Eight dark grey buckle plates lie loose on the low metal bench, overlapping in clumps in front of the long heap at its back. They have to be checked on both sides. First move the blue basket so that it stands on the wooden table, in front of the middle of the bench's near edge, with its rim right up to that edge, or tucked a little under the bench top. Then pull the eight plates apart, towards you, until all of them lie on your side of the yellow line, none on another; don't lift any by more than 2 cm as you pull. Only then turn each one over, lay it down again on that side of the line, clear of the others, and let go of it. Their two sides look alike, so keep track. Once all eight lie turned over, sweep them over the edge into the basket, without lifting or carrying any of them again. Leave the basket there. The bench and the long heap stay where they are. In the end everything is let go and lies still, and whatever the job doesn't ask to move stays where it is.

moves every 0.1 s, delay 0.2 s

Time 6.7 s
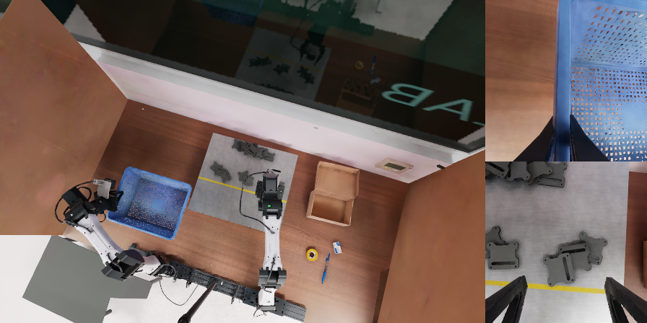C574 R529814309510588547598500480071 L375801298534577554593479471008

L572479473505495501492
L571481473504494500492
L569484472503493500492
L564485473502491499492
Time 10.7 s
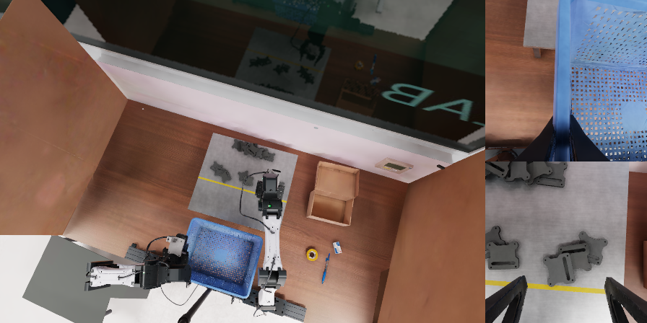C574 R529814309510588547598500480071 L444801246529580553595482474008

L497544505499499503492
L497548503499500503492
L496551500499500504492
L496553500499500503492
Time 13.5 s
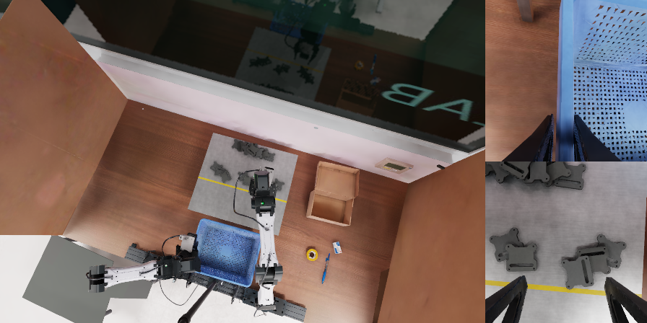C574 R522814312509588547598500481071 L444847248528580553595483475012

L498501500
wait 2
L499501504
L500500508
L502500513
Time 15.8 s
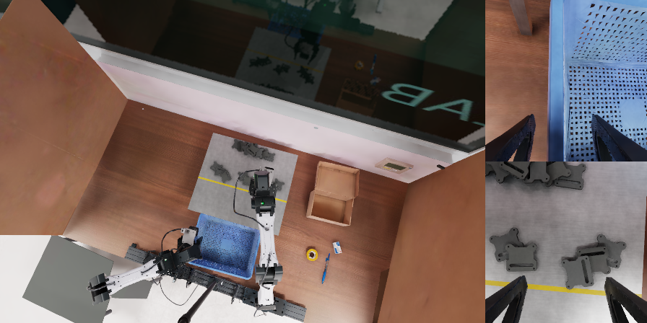C574 R522814312509588547598500481071 L445844254527581552595484475049

L510443517501501499520
L516441533501502501510
L520445542499505504500
L526456552498508506500
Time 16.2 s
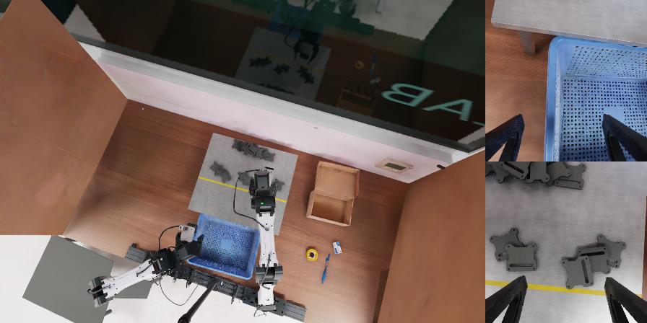C574 R522814312509588547598500481071 L447828261527580554596482477069

L530465557498510507500
L533480563498511507500
L536489567498511506500
L536497569498510506500
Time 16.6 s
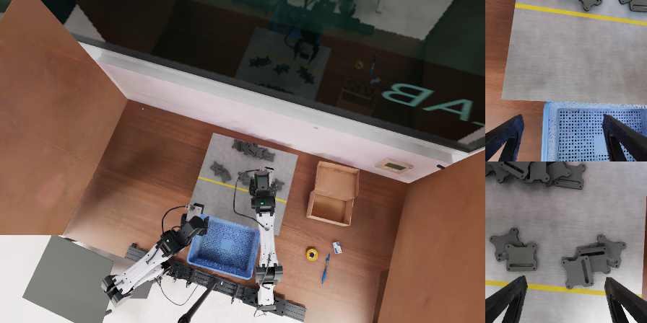C574 R522814312509588547598500481071 L457816285522584550596490475069

L536497569499510506500
L534496566500509505500
L531496562499508505500
L525498551499507505500
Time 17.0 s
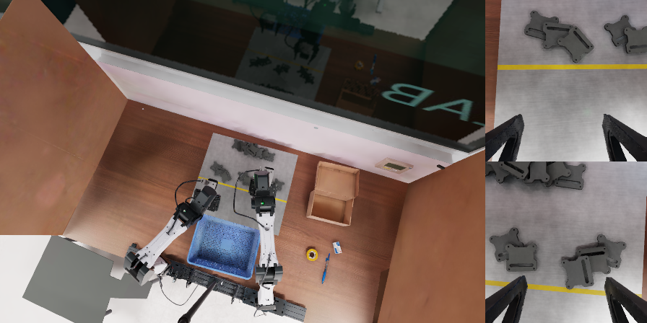C574 R522814312509588547598500481071 L469816309520586547595496468069

L522499544499506504500
L514499527499504503500
L509498515
L504499505
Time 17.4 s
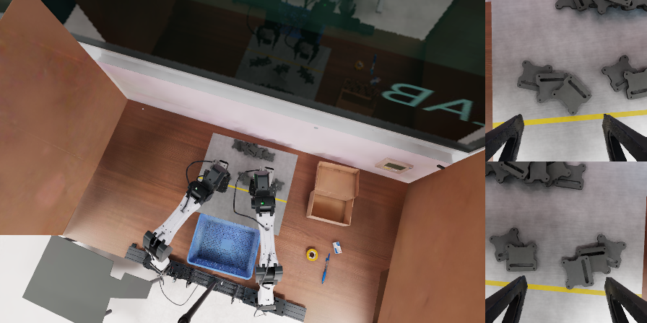C574 R522814312509588547598500481071 L475816323517587546593500464069

L502499502
hold
L501502500
L501502500
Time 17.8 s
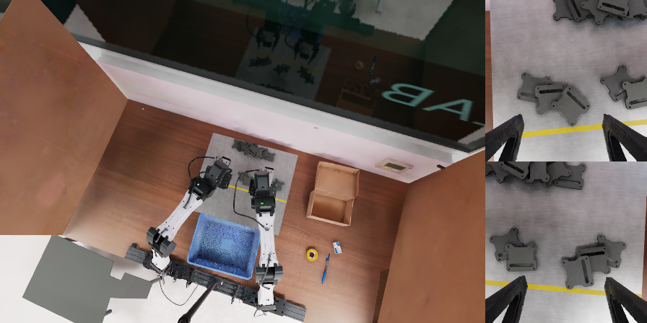C574 R522814312509588547598500481071 L475815324518587546593501463069

L501502500
L501503500
L500502500
hold
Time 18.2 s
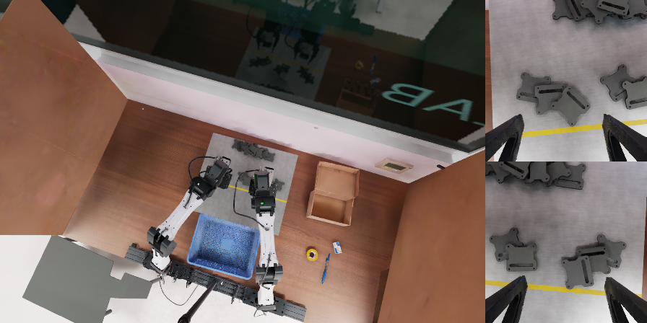C574 R522814312509588547598500481071 L476815324518587545593501463069

hold
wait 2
R502504497502497500500 L501501500501491500500
R505508494503494499500 L502502500502483500500
R508518488505489497500 L503509501504470499511
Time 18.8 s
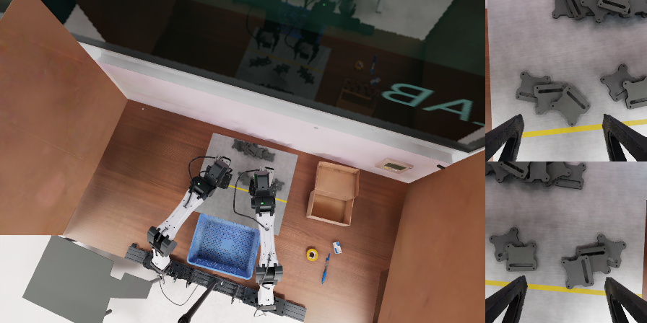C574 R522816312509587548598499482071 L475816325517588545594500466069

R509523486507485496500 L505516500506460500511
R512529484506485496500 L505521500508453500506
R511533486504486496500 L503523502509449500500
R506529490502490497500 L500521504511452499500
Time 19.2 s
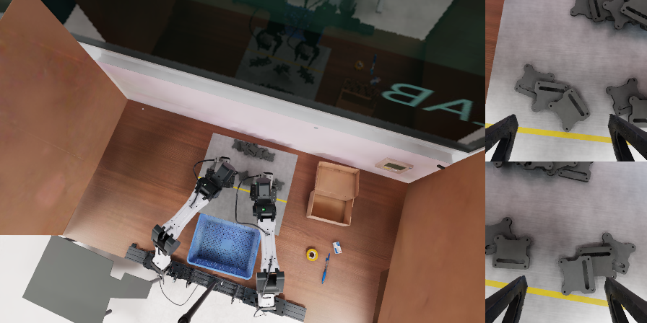C574 R524824309507583555600497492071 L477821324501587549600502494080

R502523494500493498500 L499519506513457498500
R501513499501496499500 L498516504511471498500
R501507501 L499515503509482498500
R502507500 L499512500507491500500
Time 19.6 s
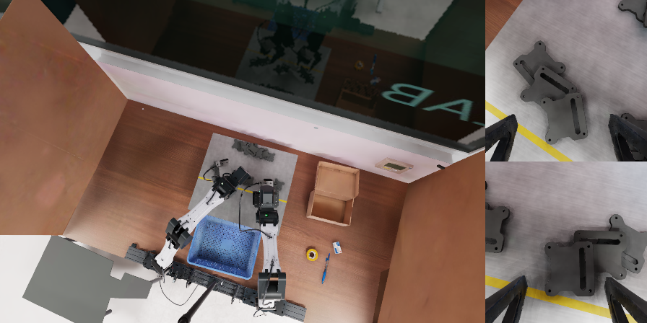C574 R525833306504582557600495500071 L477830325480584549594502535080

R502508498 L500515498504496501500
R502508498 L498515495502498503500
R502508498 L499511495502499503500
R502508498 L499507495502499503500
